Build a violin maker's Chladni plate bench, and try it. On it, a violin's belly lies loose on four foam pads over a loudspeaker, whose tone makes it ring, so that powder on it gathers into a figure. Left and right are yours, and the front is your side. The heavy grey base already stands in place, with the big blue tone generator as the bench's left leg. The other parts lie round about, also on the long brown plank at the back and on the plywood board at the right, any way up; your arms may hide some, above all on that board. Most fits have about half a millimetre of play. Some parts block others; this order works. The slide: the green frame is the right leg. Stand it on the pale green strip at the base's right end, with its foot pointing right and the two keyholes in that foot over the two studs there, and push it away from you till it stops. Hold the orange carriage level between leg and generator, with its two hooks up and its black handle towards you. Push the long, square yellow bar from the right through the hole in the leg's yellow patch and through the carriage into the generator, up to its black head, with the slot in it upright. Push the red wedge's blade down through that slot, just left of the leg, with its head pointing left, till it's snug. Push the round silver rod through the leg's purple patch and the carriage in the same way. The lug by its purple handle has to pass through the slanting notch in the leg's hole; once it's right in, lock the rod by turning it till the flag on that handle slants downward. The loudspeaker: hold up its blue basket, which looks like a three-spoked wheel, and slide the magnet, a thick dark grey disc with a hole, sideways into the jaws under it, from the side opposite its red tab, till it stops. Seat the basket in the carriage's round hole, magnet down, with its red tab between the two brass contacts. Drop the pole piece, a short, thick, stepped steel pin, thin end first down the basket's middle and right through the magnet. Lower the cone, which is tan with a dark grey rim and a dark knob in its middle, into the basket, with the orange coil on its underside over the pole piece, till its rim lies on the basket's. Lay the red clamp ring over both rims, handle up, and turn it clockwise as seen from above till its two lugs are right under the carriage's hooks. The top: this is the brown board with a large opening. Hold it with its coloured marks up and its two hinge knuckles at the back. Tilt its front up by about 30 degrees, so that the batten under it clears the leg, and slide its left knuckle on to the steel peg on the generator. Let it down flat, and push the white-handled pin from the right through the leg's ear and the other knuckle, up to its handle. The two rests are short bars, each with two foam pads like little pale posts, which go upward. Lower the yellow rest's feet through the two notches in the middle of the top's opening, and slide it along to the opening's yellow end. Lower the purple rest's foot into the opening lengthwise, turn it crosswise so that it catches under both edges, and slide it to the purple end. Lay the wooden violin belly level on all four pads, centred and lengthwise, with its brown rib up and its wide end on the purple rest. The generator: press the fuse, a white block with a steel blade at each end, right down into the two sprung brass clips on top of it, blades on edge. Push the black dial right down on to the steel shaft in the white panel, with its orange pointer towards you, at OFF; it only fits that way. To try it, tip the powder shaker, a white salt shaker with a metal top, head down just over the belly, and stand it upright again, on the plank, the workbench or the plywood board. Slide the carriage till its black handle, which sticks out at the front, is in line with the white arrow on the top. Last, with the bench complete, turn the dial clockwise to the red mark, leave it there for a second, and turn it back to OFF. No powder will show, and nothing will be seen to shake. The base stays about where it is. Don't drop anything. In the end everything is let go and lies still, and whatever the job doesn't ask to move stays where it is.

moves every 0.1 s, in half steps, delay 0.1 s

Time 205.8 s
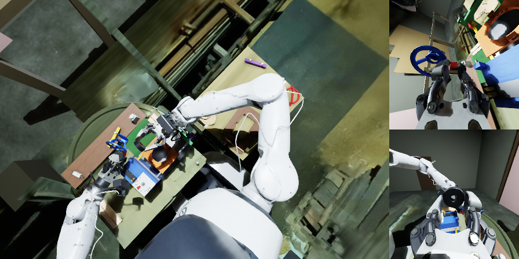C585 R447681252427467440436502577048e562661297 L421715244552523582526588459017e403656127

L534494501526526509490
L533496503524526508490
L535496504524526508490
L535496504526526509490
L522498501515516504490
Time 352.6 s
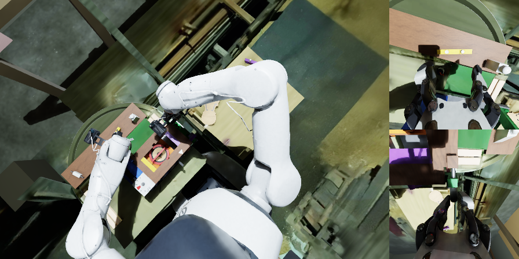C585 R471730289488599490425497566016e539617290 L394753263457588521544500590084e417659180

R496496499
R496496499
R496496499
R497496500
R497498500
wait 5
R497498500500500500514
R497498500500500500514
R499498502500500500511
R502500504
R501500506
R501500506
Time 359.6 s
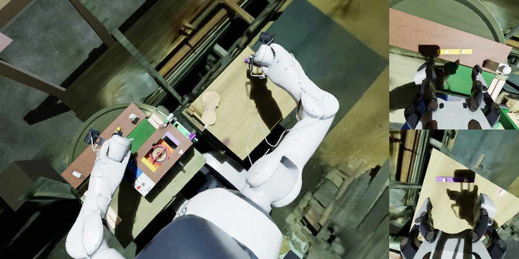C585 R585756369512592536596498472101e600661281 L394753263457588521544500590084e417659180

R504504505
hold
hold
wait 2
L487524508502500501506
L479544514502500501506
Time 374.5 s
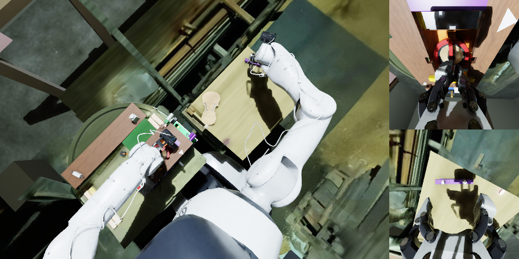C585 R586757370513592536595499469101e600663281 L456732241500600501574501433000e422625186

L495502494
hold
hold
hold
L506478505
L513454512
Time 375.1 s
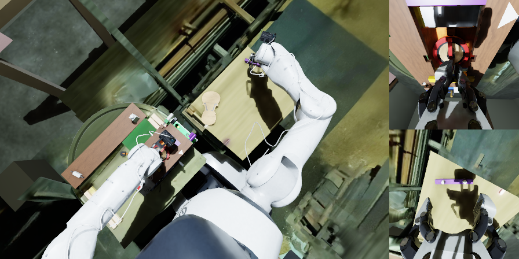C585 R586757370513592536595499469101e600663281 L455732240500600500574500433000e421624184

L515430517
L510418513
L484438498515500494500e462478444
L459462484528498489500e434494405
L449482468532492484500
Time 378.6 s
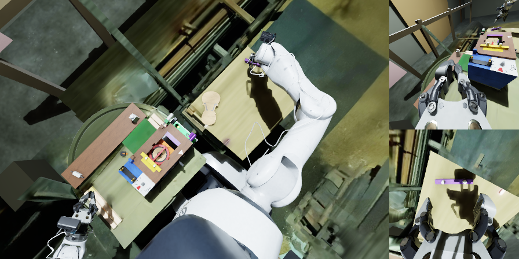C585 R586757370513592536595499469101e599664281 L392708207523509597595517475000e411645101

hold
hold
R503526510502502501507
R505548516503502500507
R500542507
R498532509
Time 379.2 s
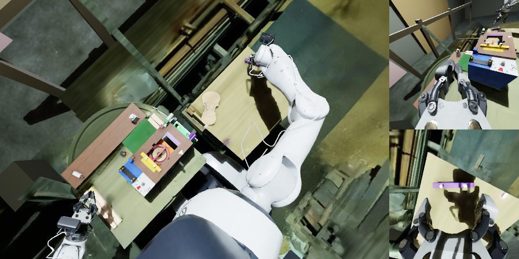C585 R587763372513592537595499469107e596670281 L392708207523509597595517475000e411645101

R503530515
R503534510
R501524508
R503518510
R501516508
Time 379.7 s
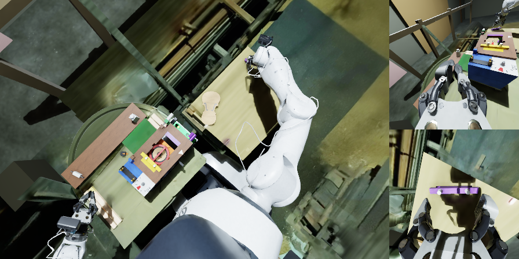C585 R588770375513592537595499469107e590676282 L392708207523509597595517475000e411645101

R501514506
R500510503
R502510504
R501510506
R499510504
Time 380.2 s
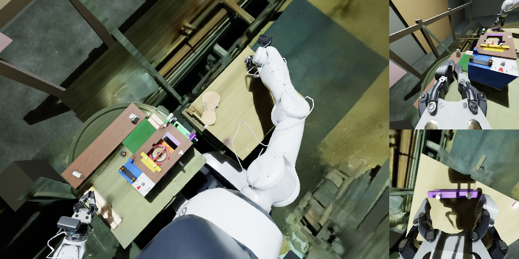C585 R588773376513592537595499468107e586679283 L392708207523509597595517475000e411645101

R500506503500500500460
R500502500500500500460
R500500500500500500460
R500500500500500500460
R500500500500500500460
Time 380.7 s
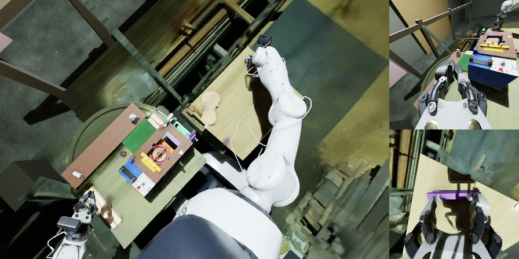C585 R588774377513592537595499468081e585679284 L392708207523509597595517475000e411645101

R500500500500500500460
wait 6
R500470500
R500438500
R480426480501488498490
R456434456501476498490
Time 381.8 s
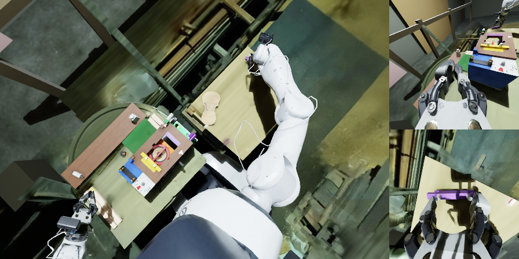C585 R586764375512592537595500469081e591672283 L392708207523509597595517475000e411645101

R448456443498470496490
R456470446498474496490
R458472450498476496490
R474480468500484497490
R473480469500484497490
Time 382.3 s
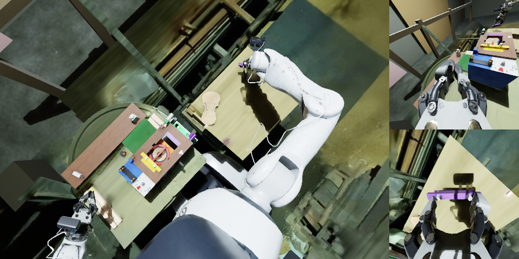C585 R574755364505592539599500489081e601653281 L392708207523509597595517475000e411645101

R463476459500480497490
R454470452500476497490
R474482468500484497490
R473484467498484499490
R461476458498480499490
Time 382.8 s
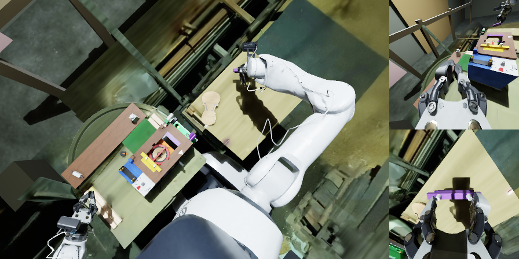C585 R566750354500592538600499505081e600639283 L392708207523509597595517475000e411645101

R451468455498476499490
R469478471501486498490
R469478471501486498490
R460474460500480500490
R450468454500476500490
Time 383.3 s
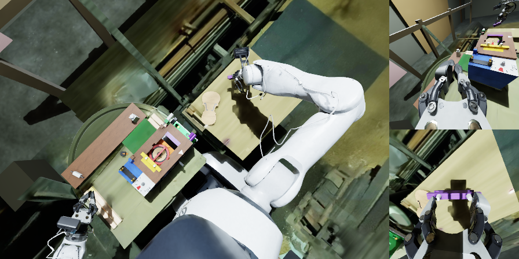C585 R555744344494593537598498521081e598630282 L392708207523509597595517475000e411645101

R469480471500486500490
R466480472500486500490
R458474463500480500490
R448468453500478500490
R465478471500486500490
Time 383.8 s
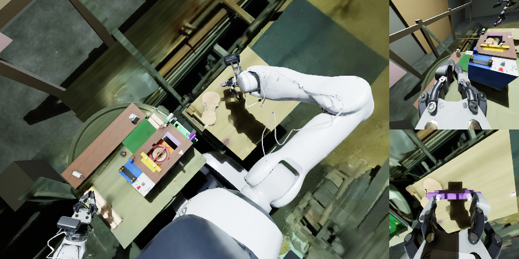C585 R546738334488593535593498536081e597623281 L392708207523509597595517475000e411645101

R465478471500486500490
R457474460500480500490
R446470452500476500490
R465480471500486500490
R465480471502486501490
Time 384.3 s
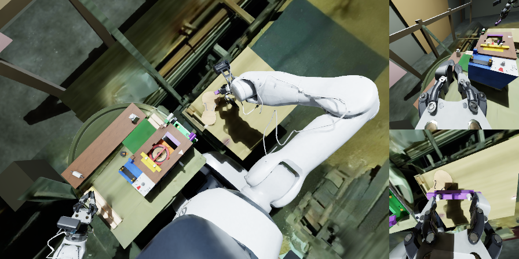C585 R537734326484593532587498549081e596619279 L392708207523509597595517475000e411645101

R457476460500482500490
R446470452499478502490
R466480472502486501490
R466482469500486500490
R456478459500482500490
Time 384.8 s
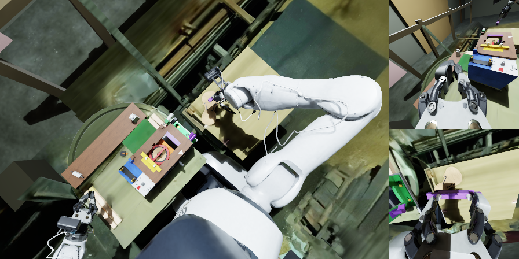C585 R527729316479593529579499561081e595616279 L392708207523509597595517475000e411645101

R446474452500480500490e500506503
R467484467500488500490e503508502
R463486467500486503490
R454482458500482500490
R446478446498480499490
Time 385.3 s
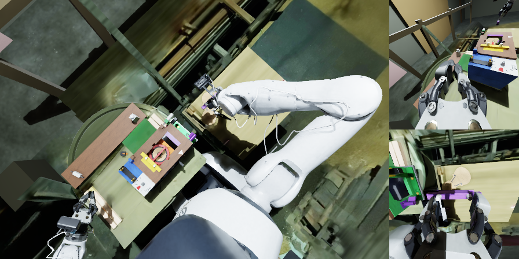C585 R517724306476593526570498571081e594617280 L392708207523509597595517475000e411645101

R464486465499488502490
R467488465499488502490e497514510
R457486454500484500490
R444482445499480502490
R465490463500486500490
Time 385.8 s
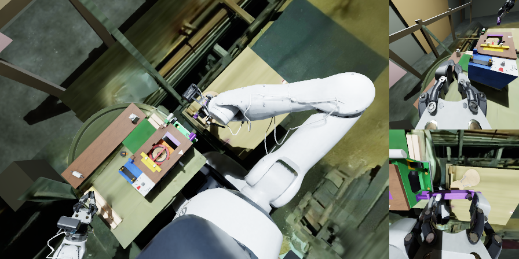C585 R506720296472593522560499580081e590619283 L392708207523509597595517475000e411645101

R468492466500488500490
R458488456500486500490
R448486446500482500490
R465492463500486500490
R467494465500488500490
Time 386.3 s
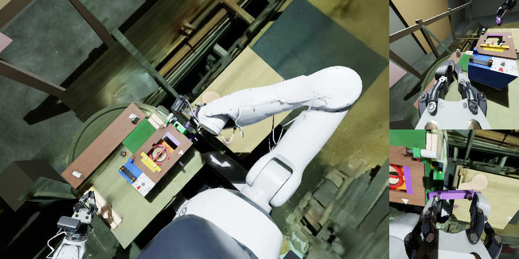C585 R497717287470593519552499586081e582618287 L392708207523509597595517475000e411645101

R457492454500486500490
R448490446500484500490
R468494463500488500490
R465496463500488500490
R454496455500488500490
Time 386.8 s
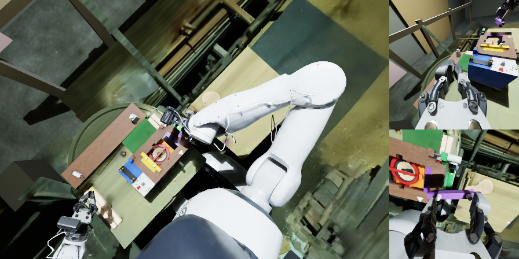C585 R487715276468594514542500591081e569615289 L392708207523509597595517475000e411645101

R446494449500486500490
R465496466500490500490
R465498466502492501490
R456500456500492500490
R447500444500486500490e418486488
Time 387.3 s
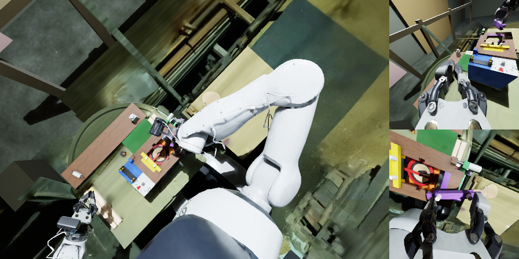C585 R478714266467594512535500594081e557613290 L392708207523509597595517475000e411645101

R464500465500492500490e442482486
R465502466502494501490
R459504461502494501490
R458504456500492500490
R465504466500494500490
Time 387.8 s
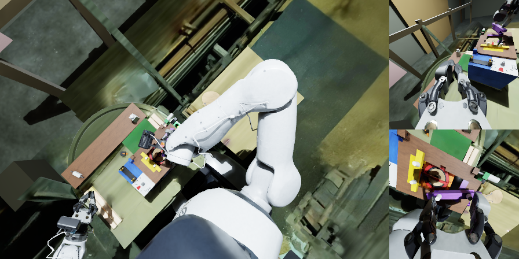C585 R467715255467594510528500596081e541611287 L392708207523509597595517475000e411645101

R477502477e463484479
R485510483e469484479
R488514493502496501490
R489516494
R492514494
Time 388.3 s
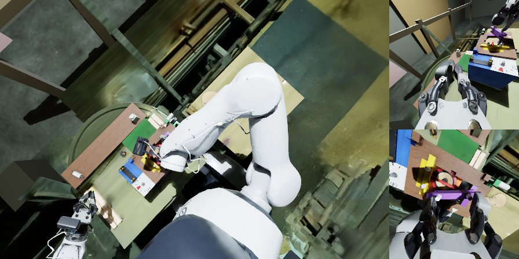C585 R463718251466594508526501597081e533610284 L392708207523509597595517475000e411645101

R493512492e477492485
R493512492e476488482
R492510497
R492510497
R495508496
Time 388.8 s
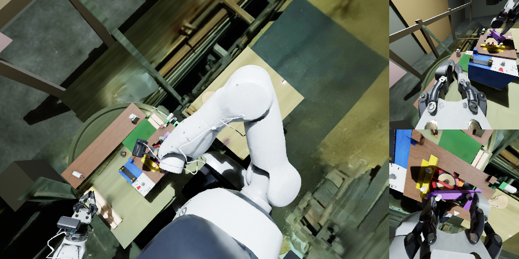C585 R461721249466594508526501597081e529610282 L392708207523509597595517475000e411645101

R497502498e492492491
Re494490491
hold
hold
hold
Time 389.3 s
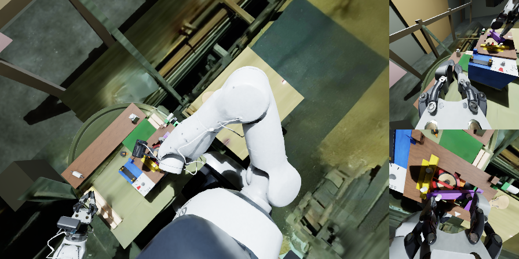C585 R461721249466594508525501597081e527610281 L392708207523509597595517475000e411645101

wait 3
R500510500500496500490
R500516500
R503518500500498500490
R503512500
R506512499501494498490e492494491
R506514499500488500490e492492491
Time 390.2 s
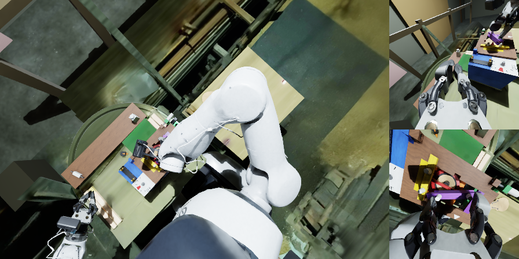C585 R461724249466594507522501598081e526610281 L392708207523509597595517475000e411645101

R503512502502488501490
R505510506501484498490
R506508502501476498490
R505504506501488498490
R504500505
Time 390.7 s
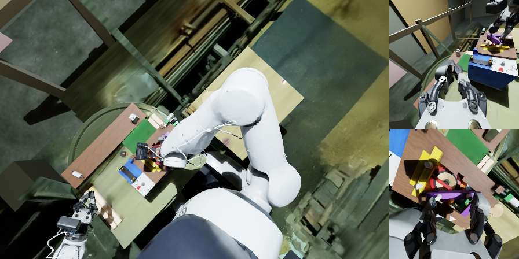C585 R462726250465594503508500600081e526608280 L392708207523509597595517475000e411645101

hold
hold
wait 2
R500504500500498500490
R500508500
R500506500500492500490
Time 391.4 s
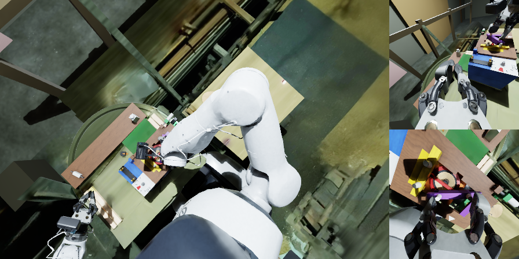C585 R462726250465594503507500600081e526608279 L392708207523509597595517475000e411645101

R501504498500486500490
R502502501500486500490
R502500501500486500490
R500500503500486500490
R500500503500486500490
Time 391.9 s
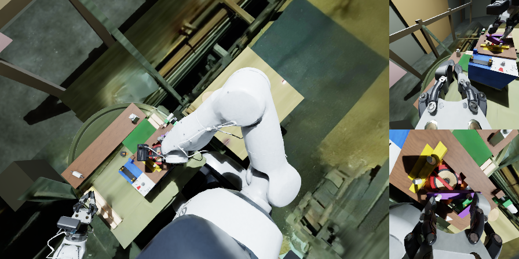C585 R462727250465593498495501600081e526607279 L392708207523509597595517475000e411645101

R500500503501492498490
hold
hold
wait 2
R505500504500486503490
R508500506499472504490
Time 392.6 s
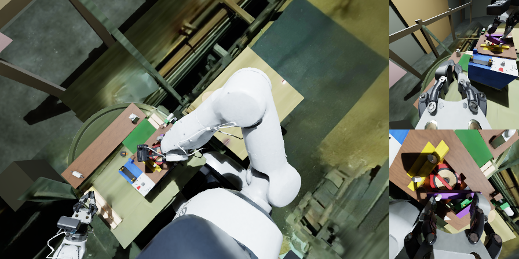C585 R462727250465594495488500599081e526607279 L392708207523509597595517475000e411645101

R508500509500482503490
R507500510502482501490
R507498508499472502490
R504498511499470502490
R502500511502470501490
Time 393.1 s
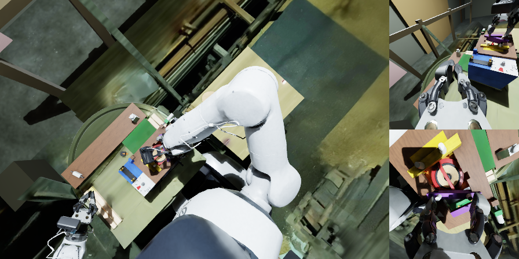C585 R464727251466593485462501592081e529605279 L392708207523509597595517475000e411645101

R501500508502470501490
R502498507500468500490e508508509
R501498506500468500490e507510510
R498500503499470502490
R497500500499470502490
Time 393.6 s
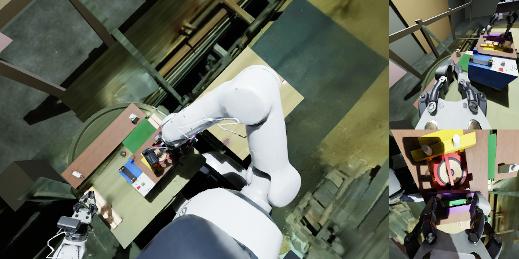C585 R465727253472593476436500577081e530606280 L392708207523509597595517475000e411645101

R497500500499470502490
R497500500499482502490
R496500499
hold
hold
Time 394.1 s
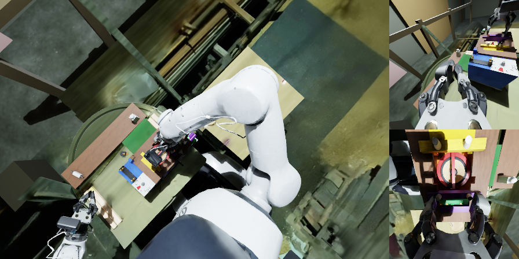C585 R465727253475593472426500567081e529607280 L392708207523509597595517475000e411645101

hold
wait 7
R500500500500500500520
R500500500500500500520
R500500500500500500517
hold
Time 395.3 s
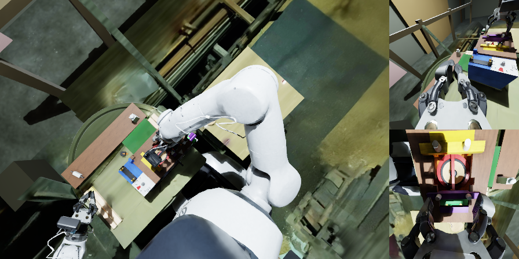C585 R464727253475593472426500567098e529607280 L392708207523509597595517475000e411645101

hold
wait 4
R483496482
R465492463
R463492457506498495460
R471494463512498491460
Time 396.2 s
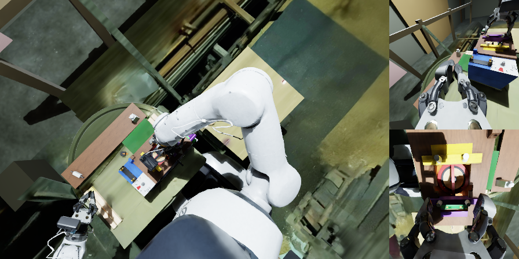C585 R459726248476594474427501568088e524606276 L392708207523509597595517475000e411645101

R485500476519498485460
R503506482524498475460
R507508488528496473460e448498450
R498504493528496476460e451504452
R499512492518498483473
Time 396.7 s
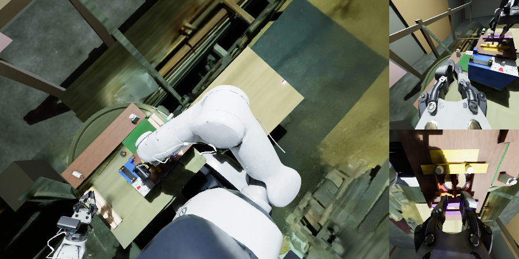C585 R459727245496600495426501567011e512605266 L392708207523509597595517475000e411645101

R498520493513500490490
R501526498506500495500
R503528500
R513518512
R520508520
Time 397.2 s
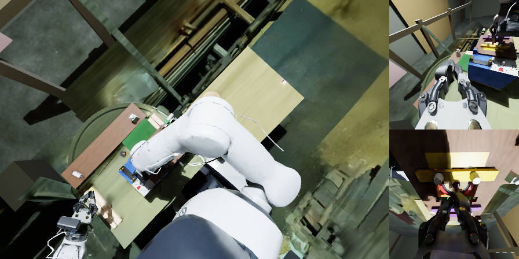C585 R459732245500600500426500567000e506608262 L392708207523509597595517475000e411645101

R520502520
R517500518
R513498515
R512498514
R510498513
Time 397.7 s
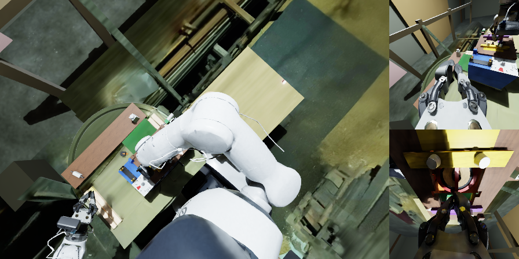C585 R463732249500600500426500567000e509607264 L392708207523509597595517475000e411645101

R508500509e509502512
R508500509e508502513
R510500507
R511500506
R508500503
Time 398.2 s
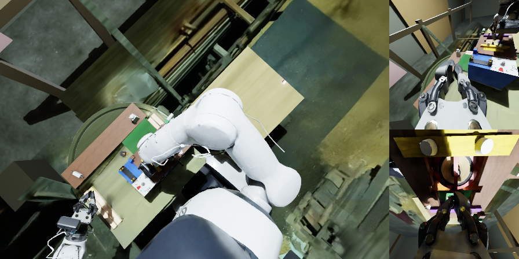C585 R465732251500600500426500567000e510607266 L392708207523509597595517475000e411645101

R503500502
R503500502
R503500502
R503500502
R503500502
R503500502
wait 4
R496476492 L503460520494506491523
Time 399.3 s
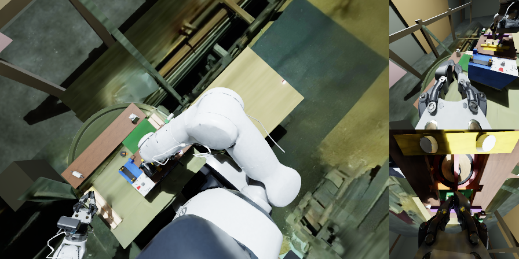C585 R465732251500600500426500567000e512606266 L392708207523509597595517475000e411644101

R491452483 L507418540489512484523
R484426485499502502500 L506386555494512485517
R486414492 L506388555492512484500
R496402505502512504500 L510392553491514483500
R506394512503520502500 L513392555491516483500
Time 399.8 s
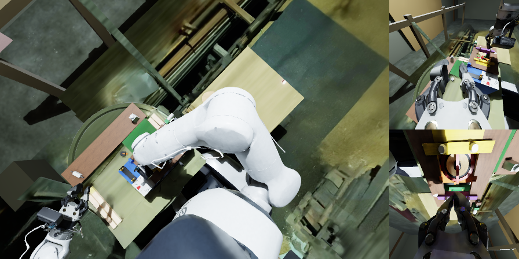C585 R465717249502600500428502569000e517599264 L394689217534514593594498466023e411641101

R509422517503524502540e558468509 L514408548492516487500
R508454519504524505540e543486516 L510424540493512490500
R516472515500524503540 L509434537491510488500e487488530
R508480509500514503540 L507458523495508494500e491496518
R508490513502514501540 L509460524496508492500
